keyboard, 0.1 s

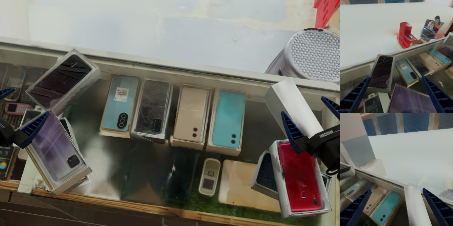R 292 761 317, -41 28 87, 91 13 39, 101. L -314 771 334, 55 39 74, 82 -7 -58, 101. Camera 958, 0 93 38, 100 0 0

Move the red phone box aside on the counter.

R> a10 r1 w3 e3 l1 L> d11 f7 w4 i3 q3
